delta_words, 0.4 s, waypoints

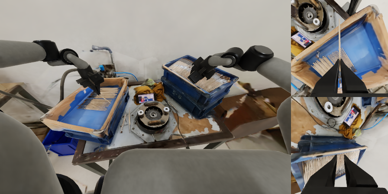R 247 316 459, -25 87 42, -66 -47 59, 20. L -240 354 377, 21 96 -18, -65 0 -76, 4. Base. Camera 607, 0 71 70, 100 0 0

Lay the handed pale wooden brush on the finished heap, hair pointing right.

R left 114 down 1 near 56 tipnear 1 ccw 26 tipleft 7 open 1 L right 106 up 2 away 23 tipaway 6 cw 22 tipright 2 close 4 B500500500
